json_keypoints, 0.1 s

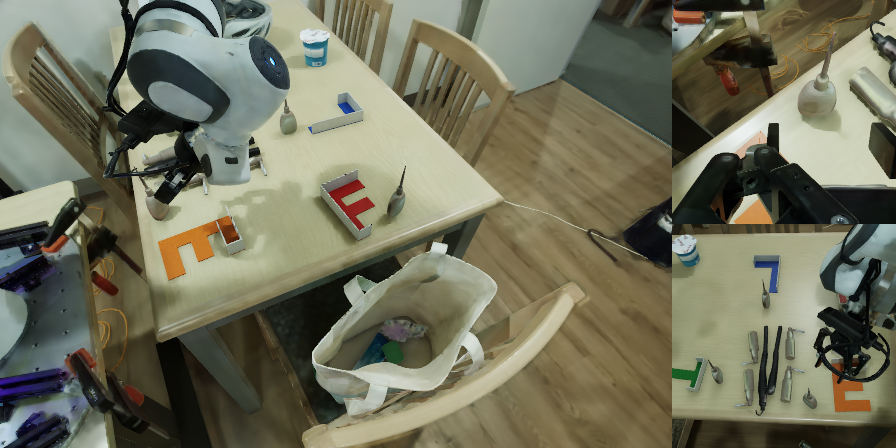R 323 133 116, -51 44 -74, 68 74 -2, 67. Camera 353 -426 584, 31 54 -78, 87 -50 0
{"arm": {"points": [383.5, 79.7, 204.1, 293.2, 101.0, 116.5, 352.2, 165.1, 114.6]}}

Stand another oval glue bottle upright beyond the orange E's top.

{"arm": {"points": [387.3, 85.1, 203.2, 299.2, 105.2, 113.0, 357.8, 170.0, 112.5]}}
